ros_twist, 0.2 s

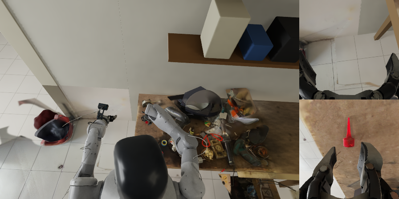R 551 -50 39, 18 15 -97, -30 -93 -20, 37. L 558 245 148, 81 -11 -57, -16 -99 -4, 126. Camera -89 -23 1294, 56 -3 -83, -2 -100 3

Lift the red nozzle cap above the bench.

right_twist: {linear: {x: -0.004, y: -0.023, z: 0.140}, angular: {x: -0.04, y: -0.03, z: 0.01}}
right_gripper: {position: 0.038}
left_twist: {linear: {x: 0.000, y: 0.000, z: 0.000}, angular: {x: 0.00, y: 0.00, z: 0.00}}
left_gripper: {position: 0.126}
